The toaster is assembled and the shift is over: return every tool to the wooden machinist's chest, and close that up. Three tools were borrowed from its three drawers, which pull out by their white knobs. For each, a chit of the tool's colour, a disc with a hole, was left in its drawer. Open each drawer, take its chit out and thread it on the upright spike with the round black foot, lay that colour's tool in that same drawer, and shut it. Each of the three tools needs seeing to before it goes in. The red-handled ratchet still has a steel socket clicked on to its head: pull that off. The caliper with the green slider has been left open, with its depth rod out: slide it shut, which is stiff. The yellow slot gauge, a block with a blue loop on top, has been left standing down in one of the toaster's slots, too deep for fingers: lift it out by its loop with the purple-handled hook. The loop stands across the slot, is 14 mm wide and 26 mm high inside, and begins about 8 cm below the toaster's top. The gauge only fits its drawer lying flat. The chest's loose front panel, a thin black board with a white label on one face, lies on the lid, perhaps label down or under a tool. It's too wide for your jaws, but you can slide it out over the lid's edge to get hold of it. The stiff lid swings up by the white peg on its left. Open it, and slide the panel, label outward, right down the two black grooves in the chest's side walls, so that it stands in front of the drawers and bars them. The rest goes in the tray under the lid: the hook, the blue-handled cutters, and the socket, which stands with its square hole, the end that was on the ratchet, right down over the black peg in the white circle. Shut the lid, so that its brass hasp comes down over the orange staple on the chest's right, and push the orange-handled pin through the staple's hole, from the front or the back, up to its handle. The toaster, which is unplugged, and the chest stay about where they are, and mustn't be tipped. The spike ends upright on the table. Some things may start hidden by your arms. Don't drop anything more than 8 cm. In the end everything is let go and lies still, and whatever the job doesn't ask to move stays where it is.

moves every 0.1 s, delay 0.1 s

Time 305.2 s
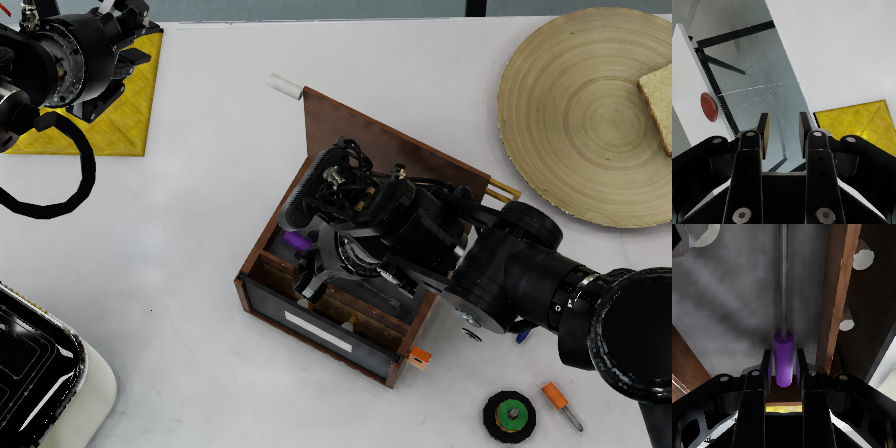C571 R497771334457587523451499413024e564679288 L453722374528579555538438569029e431645277

hold
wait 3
R501490500
R502480499
R503475502
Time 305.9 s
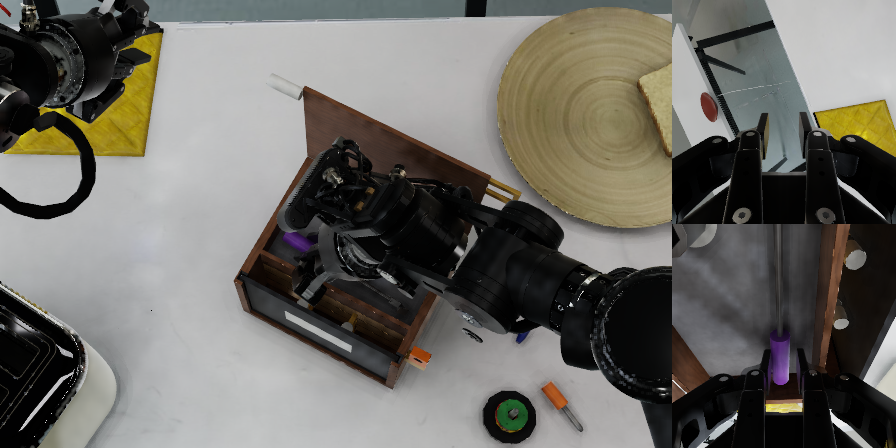C571 R497769333457588522452498412025e565678288 L453722374528579555538438569029e431645277

R504475502
R503485502
R502494503
R501499501
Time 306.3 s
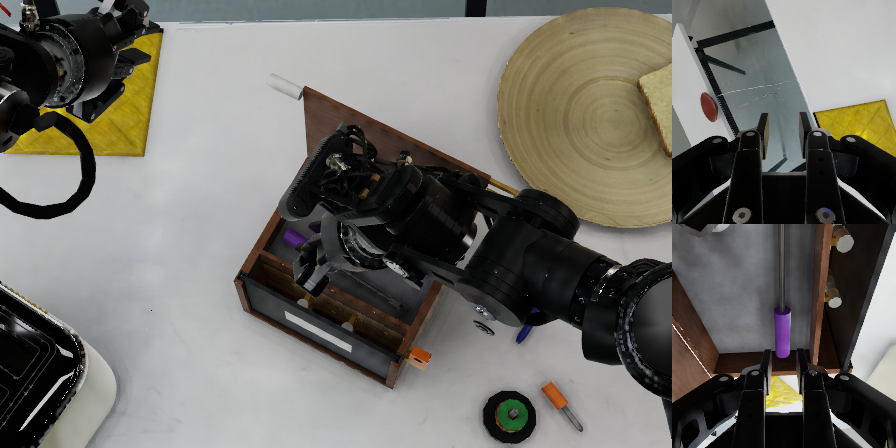C571 R498762333457587523452499412025e567673288 L453722374528579555538438569029e431645277

R501499501
R501499501
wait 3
R511497495498507502539
R522494490496514504539
R530496488495517504526
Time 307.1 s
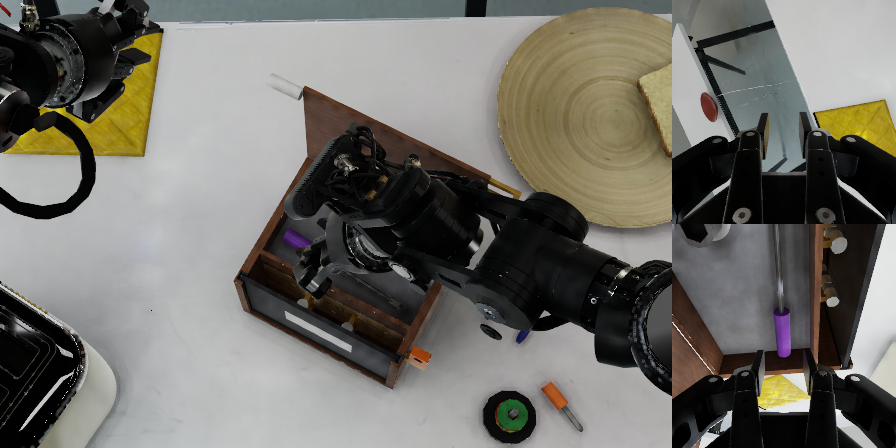C571 R500760332457587524446497416046e571673287 L453722374528579555538438569029e431645277

R530497489495517504508
R530498490496517504500
R531498491496517503500
R531499491496517503500
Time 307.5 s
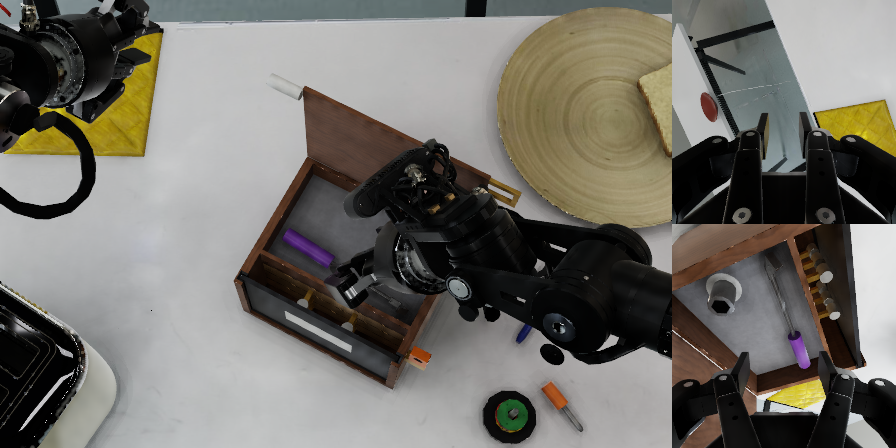C571 R511759327459586529427488433063e584672283 L453722374528579555538438569029e431645277

R531498493496517503500
R532500494496518502500e519489488
R532500497497518502500e516487489
R532501498498517502500
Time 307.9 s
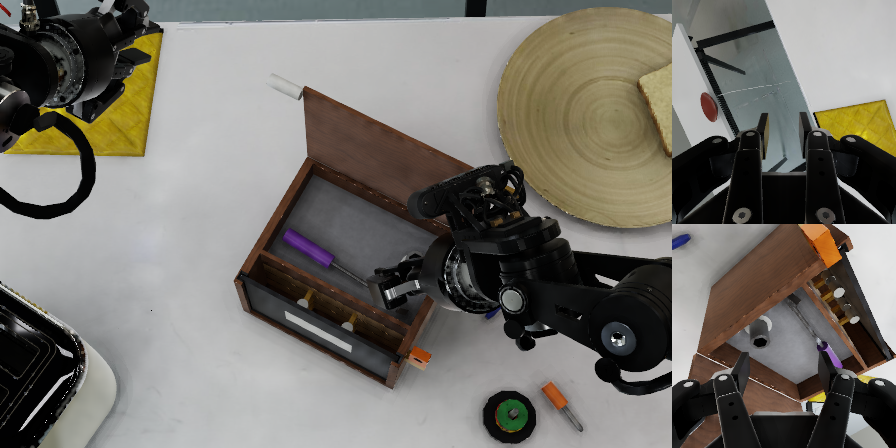C571 R525758324464587535412481458063e594670278 L453722374528579555538438569029e431645277

R532502498498517502500
R532507496496518502500
R532508496496518502500e509490491
R532510496497518502500e506488492
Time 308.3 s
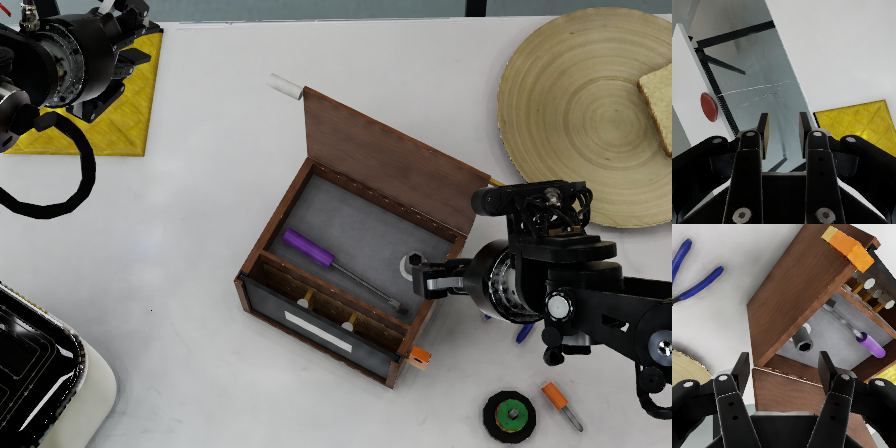C571 R535759323470587539405477479063e600668274 L453722374528579555538438569029e431645277

R530507499498517501500
R528510498497517501500
R528514497496518501500
R526518496496518500500e498497501
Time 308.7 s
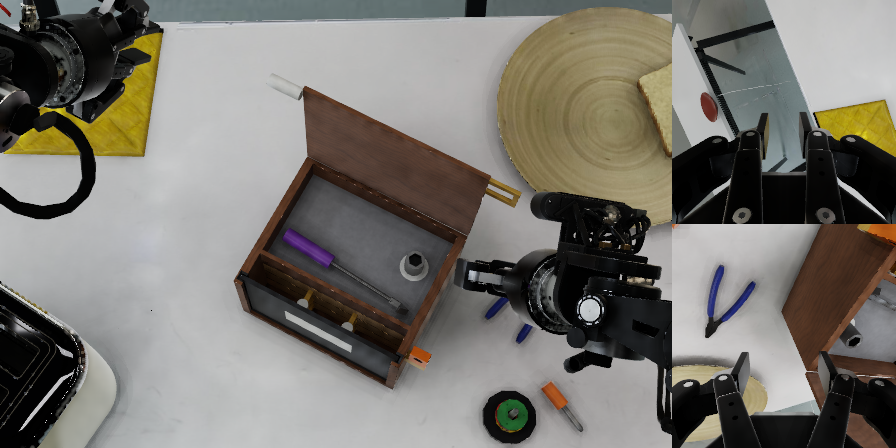C571 R546763323478588542404474505063e602666271 L453722374528579555538438569029e431645277

R524520498496518499500e493496506
R518521502497516498500
R514524502496516498500
R510527498495515497500
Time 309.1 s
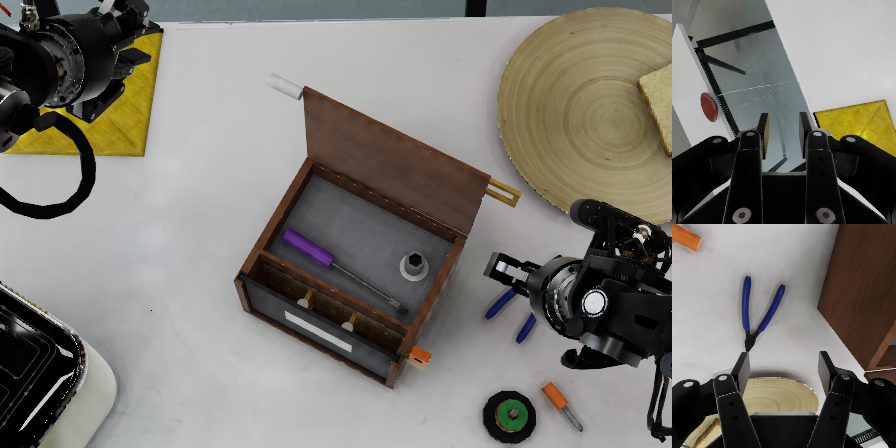C571 R556770323491591541408476532063e600666273 L453722374528579555538438569029e431645277

R504523499496512496500e477504518
R501520499497509497500e475500518
R500509503499504498500
R499507502499503498500
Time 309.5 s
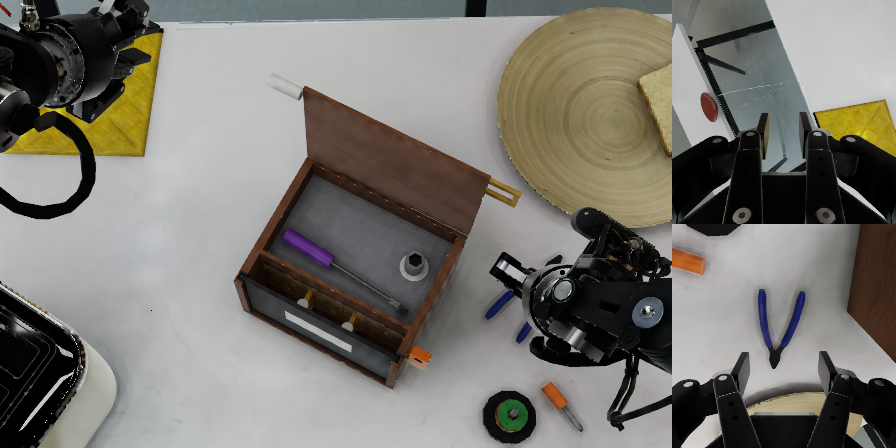C571 R558779323501593537415482549063e593669279 L453722374528579555538438569029e431645277

R499509501499504498500
R498510500499504498500e480499510
R499510499499504498500e478496511
R499506503500503497500
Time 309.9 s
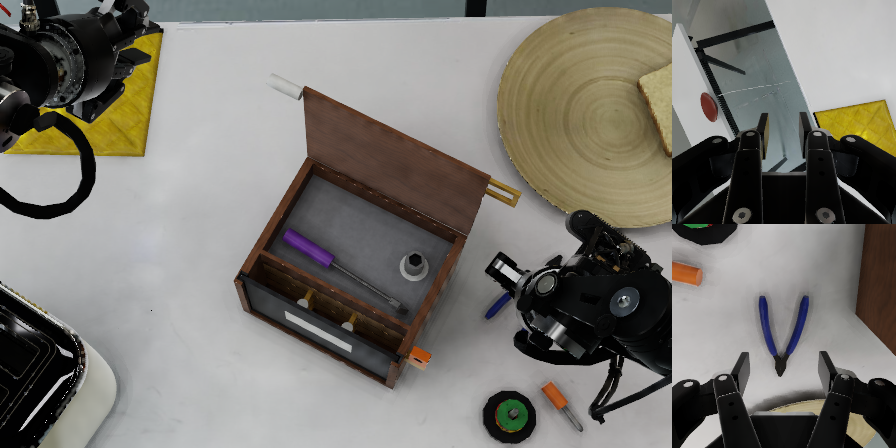C571 R558783323506594535418485555063e588670281 L453722374528579555538438569029e431645277

R498507502499503498500
R499508501499504498500
R499506499e485498506
R499503499e488495504
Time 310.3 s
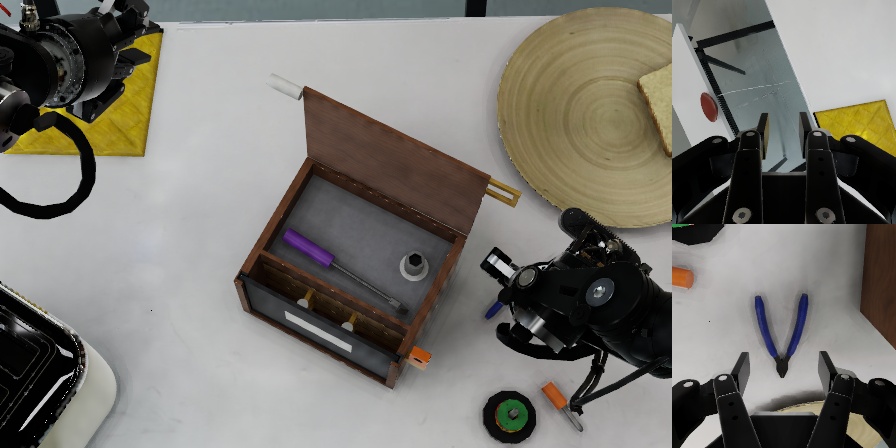C571 R558786323510594533421487560063e583670284 L453722374528579555538438569029e431645277

R499499502
hold
hold
hold
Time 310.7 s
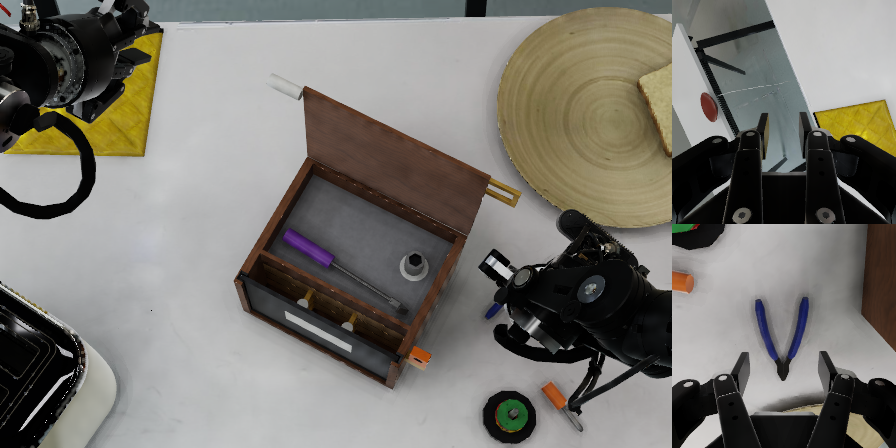C571 R558785323510594534420488559063e581670284 L453722374528579555538438569029e431645277

R500509502
R501515502
R501517499
R500514499
R500512500499499500500e490504503
